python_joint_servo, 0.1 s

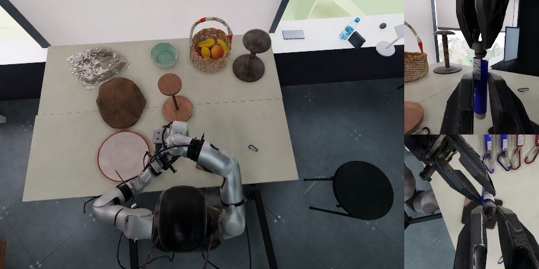R joints -131 -19 88 24 52 76 72, 266 33 193, -1 9 -100, 99 -11 -2, 12. L joints -26 61 -62 -16 -45 -44 3, 260 40 153, 60 -76 26, -78 -62 -1, 12. Camera 62 -43 989, 30 -1 -95, -1 -100 1
right.servo_j([-2.285, -0.328, 1.539, 0.421, 0.899, 1.318, 1.261])
right.gripper.move(0.012)
left.servo_j([-0.452, 1.063, -1.079, -0.279, -0.790, -0.767, 0.047])
left.gripper.move(0.012)

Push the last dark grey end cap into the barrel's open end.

right.servo_j([-2.267, -0.323, 1.527, 0.414, 0.903, 1.326, 1.235])
right.gripper.move(0.000)
left.gripper.move(0.000)
